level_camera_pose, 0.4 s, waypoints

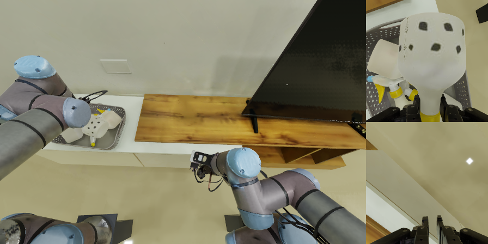R 106 656 177, -21 95 23, -73 1 -69, 14. L -458 571 361, -18 98 8, -37 0 -93, 30. Camera 1177, 2 85 53, 100 -2 0
R526664294479595523427501431014 L386643340482598508463500407030

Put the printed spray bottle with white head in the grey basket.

L385664341484598507462500408010
